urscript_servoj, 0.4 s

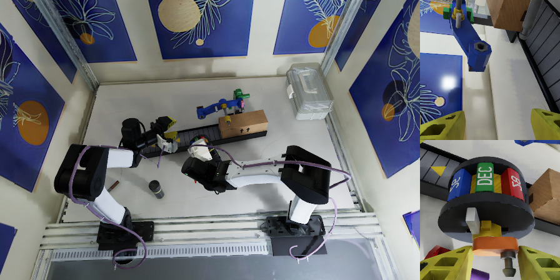R joints 70 96 53 -11 48 24, 253 2 116, 83 9 -55, 31 -89 32, 35. L joints -9 94 32 43 42 93, 374 129 138, 58 -77 -25, -31 8 -95, 51. Camera -196 -23 941, 53 1 -85, -3 -100 -3
servoj([1.2153, 1.6675, 0.9289, -0.2007, 0.8439, 0.4154]) # right
rq_move(159) # right
servoj([-0.1619, 1.6444, 0.5595, 0.7500, 0.7248, 1.6181]) # left
rq_move(115) # left

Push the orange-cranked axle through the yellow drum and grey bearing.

servoj([1.1685, 1.6981, 0.9765, -0.2062, 0.9715, 0.4389]) # right
rq_move(190) # right
servoj([-0.1533, 1.8200, 0.6894, 0.9107, 0.8116, 1.6848]) # left
rq_move(118) # left
